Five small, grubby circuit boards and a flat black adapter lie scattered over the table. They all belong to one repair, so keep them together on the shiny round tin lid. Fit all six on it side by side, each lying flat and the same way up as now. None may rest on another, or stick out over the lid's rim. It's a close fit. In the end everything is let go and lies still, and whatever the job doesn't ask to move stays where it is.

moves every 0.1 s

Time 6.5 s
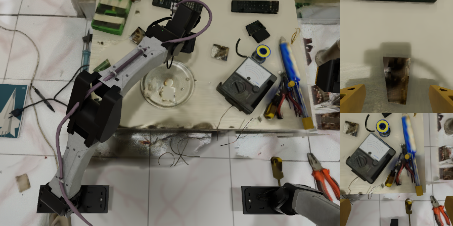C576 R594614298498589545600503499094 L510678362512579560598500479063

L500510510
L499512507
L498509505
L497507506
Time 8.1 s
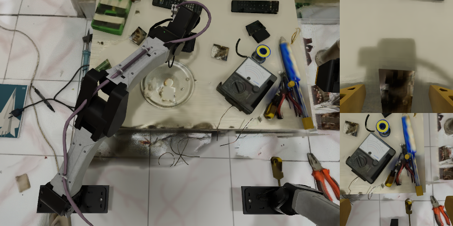C576 R594614298498589545600503499094 L510684366512579560598500481063

hold
hold
hold
R500500500500500500487 L501500499500501500460
R500500500500500500487 L501501499500501500460
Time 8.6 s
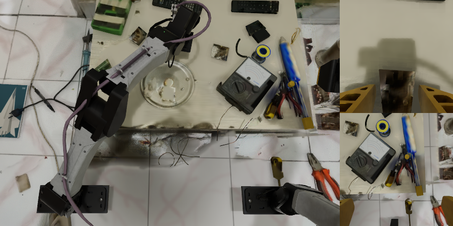C576 R594614298498589545600503499084 L510684367512579560598500481036

R500500500500500500493 L501501499499500500460
L500501499499500500470
L500501499499500500471
L499502498499500500471
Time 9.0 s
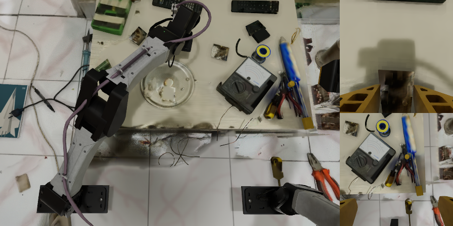C576 R594614298498589545600503499081 L511684367512579561598500481031

R498506509500498500500 L499498498
R496512518500495500500 L498494498
R496520528499493500500 L498485498
R494525532497491500500 L499476499
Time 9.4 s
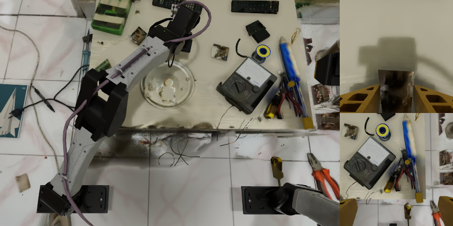C576 R594618305497589545600503502081 L510684366511580559598501480031

R493525533497490500500 L499470500
R492524533498490500500 L497461496503500498490
R491524534499489500500 L493455490504501498490
R491523533499489500500 L490448484504502498490
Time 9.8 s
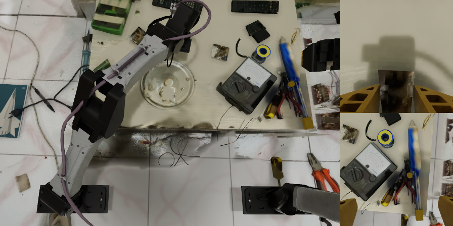C576 R593625315494590543600503509081 L509682364510582557598501480031

R491524533498489500500 L487453478504502498490
R491523534499489499500 L484464474504502498490
R492518536501489499500 L481477470503503499490
R492514538502489499500 L480486467502503500490
